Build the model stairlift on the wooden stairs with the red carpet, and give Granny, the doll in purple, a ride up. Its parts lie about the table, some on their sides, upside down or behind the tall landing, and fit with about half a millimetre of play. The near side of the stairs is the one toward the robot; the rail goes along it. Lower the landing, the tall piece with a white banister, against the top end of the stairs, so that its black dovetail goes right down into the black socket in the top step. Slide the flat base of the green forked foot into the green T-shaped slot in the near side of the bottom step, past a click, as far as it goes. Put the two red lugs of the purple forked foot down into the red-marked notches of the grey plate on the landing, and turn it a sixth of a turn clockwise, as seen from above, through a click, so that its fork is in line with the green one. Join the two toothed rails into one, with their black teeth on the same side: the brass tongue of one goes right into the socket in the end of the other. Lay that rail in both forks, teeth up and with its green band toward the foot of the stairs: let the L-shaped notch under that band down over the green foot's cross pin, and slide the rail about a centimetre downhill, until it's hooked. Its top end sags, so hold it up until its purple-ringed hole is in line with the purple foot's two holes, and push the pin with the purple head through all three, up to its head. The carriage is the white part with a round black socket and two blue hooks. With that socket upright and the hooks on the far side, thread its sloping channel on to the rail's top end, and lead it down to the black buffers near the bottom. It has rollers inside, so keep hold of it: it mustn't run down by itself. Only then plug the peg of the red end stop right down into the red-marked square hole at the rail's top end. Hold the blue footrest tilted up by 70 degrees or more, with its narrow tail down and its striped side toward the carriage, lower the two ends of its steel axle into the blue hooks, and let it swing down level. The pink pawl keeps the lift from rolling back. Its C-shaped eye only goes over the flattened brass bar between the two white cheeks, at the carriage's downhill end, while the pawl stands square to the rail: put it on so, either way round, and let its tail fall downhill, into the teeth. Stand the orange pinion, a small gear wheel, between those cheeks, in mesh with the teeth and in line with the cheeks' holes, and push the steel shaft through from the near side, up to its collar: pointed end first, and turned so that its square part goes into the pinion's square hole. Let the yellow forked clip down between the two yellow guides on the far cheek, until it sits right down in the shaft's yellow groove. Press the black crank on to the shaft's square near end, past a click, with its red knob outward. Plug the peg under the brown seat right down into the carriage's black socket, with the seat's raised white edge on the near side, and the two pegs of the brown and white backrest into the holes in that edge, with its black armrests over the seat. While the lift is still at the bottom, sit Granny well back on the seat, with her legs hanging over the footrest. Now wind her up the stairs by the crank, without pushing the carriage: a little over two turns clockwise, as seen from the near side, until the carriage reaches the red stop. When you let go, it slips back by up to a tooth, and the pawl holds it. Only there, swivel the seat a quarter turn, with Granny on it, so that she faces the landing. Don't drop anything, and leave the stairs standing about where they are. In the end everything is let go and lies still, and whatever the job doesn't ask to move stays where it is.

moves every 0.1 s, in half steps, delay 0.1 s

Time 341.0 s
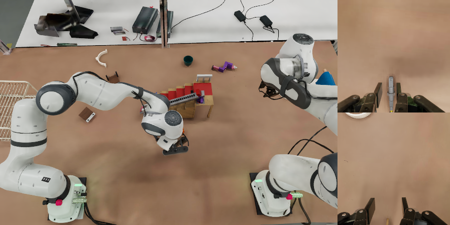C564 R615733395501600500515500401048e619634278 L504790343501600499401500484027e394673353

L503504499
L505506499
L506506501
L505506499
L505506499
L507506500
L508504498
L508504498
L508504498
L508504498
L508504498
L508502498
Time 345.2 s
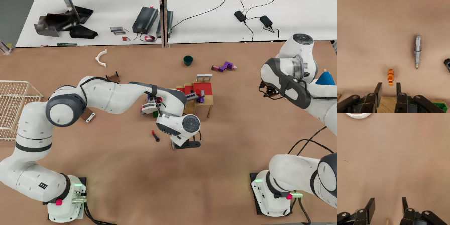C564 R615733395501600500515500401048e619634278 L518779361497596528401500490027e407670344

L504508516505496499500
L503506514505496499500
L504506512505496499500
L503506511505498499500
L503506511505498499500
L504506509
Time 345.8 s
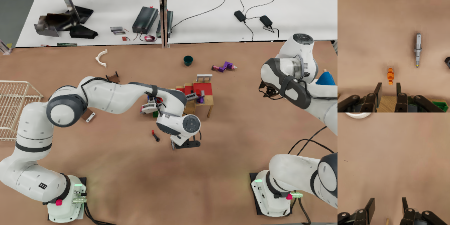C564 R615733395501600500515500401048e619634278 L518780363496595530401499490027e408671344

L503504507
L502502504
hold
hold
hold
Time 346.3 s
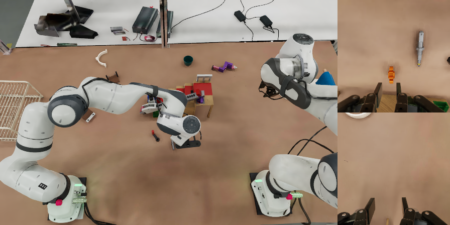C564 R615733395501600500515500401048e619634278 L518781364497595531401500489027e408671344

hold
L498516503
L498532508502498501500
L497544512
L500550512
L502540508499498497500
L505534508
L505524508
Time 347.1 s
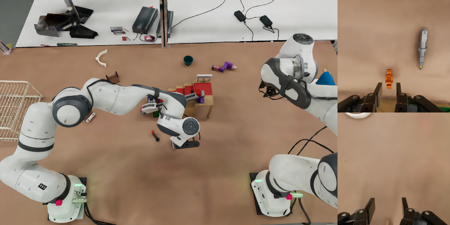C564 R615733395501600500515500401048e619634278 L517788366496595532401500488027e410674345

L503520507
L503516507
L504516505
L504516505
L504512505
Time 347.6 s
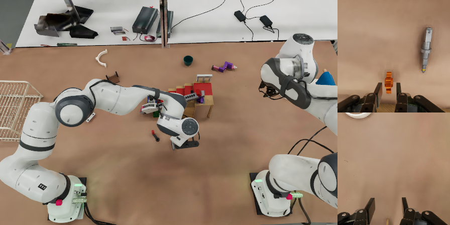C564 R615733395501600500515500401048e619634278 L517792367496595532401500487027e410677346

L503510502
L503508502
L503504502
L502502501
L503502499
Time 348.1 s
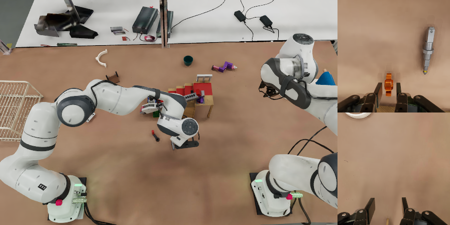C564 R615733395501600500515500401048e619634278 L517794368496595532401500487027e411678347

hold
L503500499500500500473
L502500501500500500473
L502500501500500500473
L500500500500500500488
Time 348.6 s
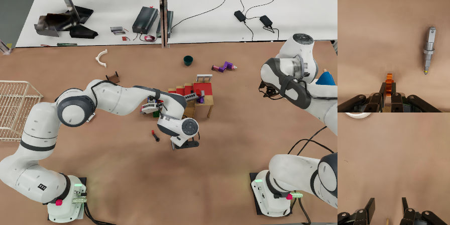C564 R615733395501600500515500401048e619634278 L518794368496595532401500487009e411678347

L500500500500500500491
L500500500500500500491
L500500500500500500491
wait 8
L500494500
L500488500
L500480500
L498472499
L498462496
L495454497
L489446498
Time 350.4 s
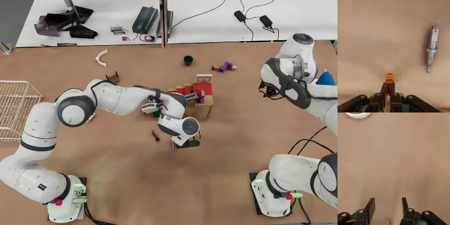C564 R615733395501600500515500401048e619634278 L520792368498595532401502487009e411677346

L482440499
L474430501498492503491
L466420503498484503491
L459416506496470502491
L455416508496458500491
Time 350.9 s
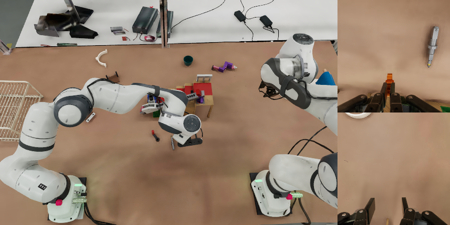C564 R615733395501600500515500401048e619634278 L520783368498595531402504481009e410674345

L454422507496450500491
L454426507496446500491
L456432504496446500491
L458436503497446498491
L460440501497446498491
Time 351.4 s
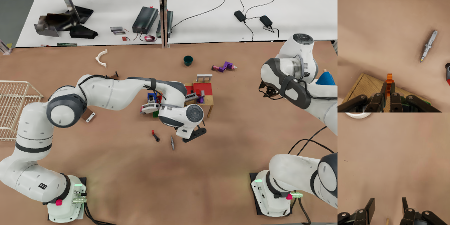C564 R615733395501600500515500401048e619634278 L517773370492596528412506453009e408670343

L460442501497446498491
L460442501497446498491
L460442501497446498491
L460444501498446499491
L457446502498446499491e484462476
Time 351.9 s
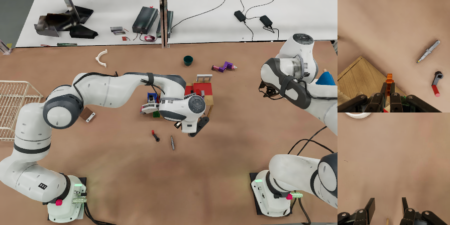C564 R615733395501600500515500401048e619634278 L514766372488597523434509426009e407667342

L457448502499444497491e484462476
L456450504501444498491
L455452505503446499491
L456452504502446501491
L454456503501446498491
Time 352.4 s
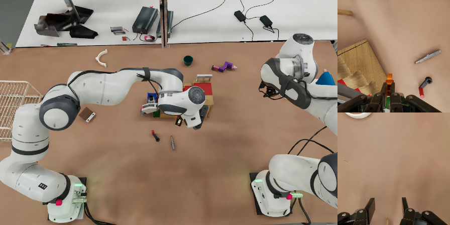C564 R615733395501600500515500401048e619634278 L511760374485597518467512406009e406664340

L455458505501446498491
L453460504503446499491
L450460505503446499491
L450462505501446498491
L449464504501446498491
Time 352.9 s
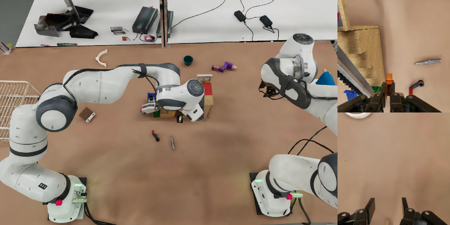C564 R615733395501600500515500401048e619634278 L507756376484598514502515401009e404661338

L447466506501444498491
L446468505503444499491
L446470505503446499491
L445472502503446499491
L443474501501446498491
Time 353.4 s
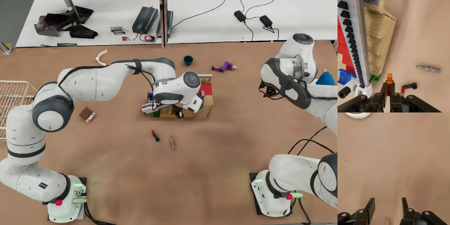C564 R615733395501600500515500401048e619634278 L503753379484598511537516408009e402659338

L443476501501446498491
L441480501504446498491
L443482501504446498491
L444484499505446496491
L446486500503446495491
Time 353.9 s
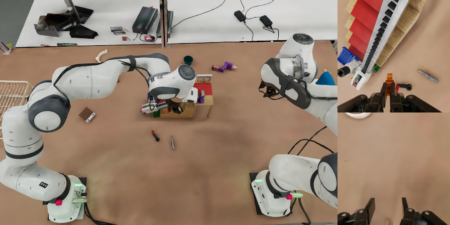C564 R615733395501600500515500401048e619634278 L498751381484598507567516427009e399657337

L446486500503446495491
L446486500503446495491e468456464
L446488500503446495491e469456462
L446488500506446494491
L446488500506446494491
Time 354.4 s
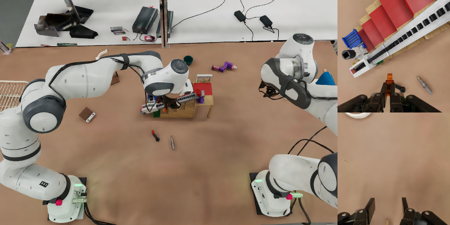C564 R615733395501600500515500401048e619634278 L494751384486599504587514452009e397654335

L445488497503446495491
L445488497503446495491
L444490499503446495491
L446490500502446492491
L447490498502446492491
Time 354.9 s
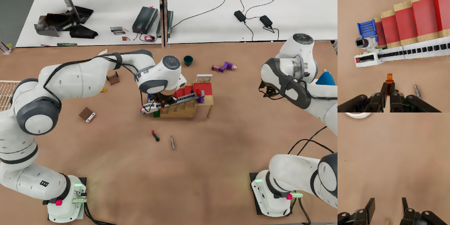C564 R615733395501600500515500401048e619634278 L489750387490599503599510488009e393650332

L445490497502446492491
L445492497501446494491
L445492497501446494491
L445492497502446492491
L445494497502444492491
